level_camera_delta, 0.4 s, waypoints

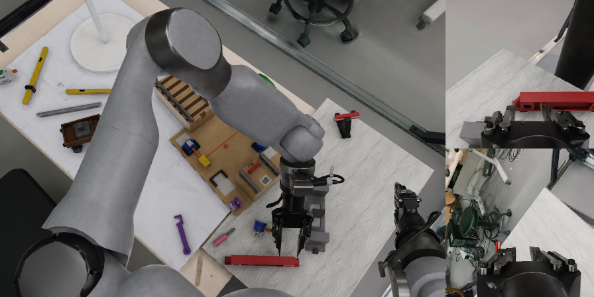R 376 837 241, 18 66 73, 15 71 -68, 22. L 156 975 126, -1 72 -69, -100 0 2, 41. Camera 1016, 0 93 37, 100 0 0

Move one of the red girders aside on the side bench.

R500500500500500500499 L500507497500500500501
